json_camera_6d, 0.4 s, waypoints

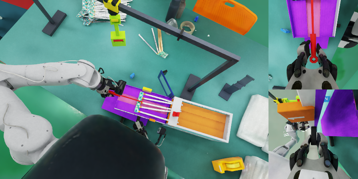R 17 182 849, -40 -89 23, 0 25 97, 19. L -117 19 854, 40 34 85, -30 93 -23, 18. Camera 982, 0 -24 -97
{"right": {"position": [0.017, 0.182, 0.849], "rotation": [0.918, -0.385, 0.097, 0.003, 0.251, 0.968], "gripper": 0.019}, "left": {"position": [-0.117, 0.019, 0.854], "rotation": [0.865, 0.166, -0.474, -0.302, 0.925, -0.228], "gripper": 0.018}}

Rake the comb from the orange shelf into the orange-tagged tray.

{"right": {"position": [0.017, 0.182, 0.849], "rotation": [0.918, -0.385, 0.096, 0.003, 0.250, 0.968], "gripper": 0.000}, "left": {"position": [-0.164, 0.005, 0.859], "rotation": [0.868, 0.164, -0.469, -0.299, 0.926, -0.229], "gripper": 0.000}}
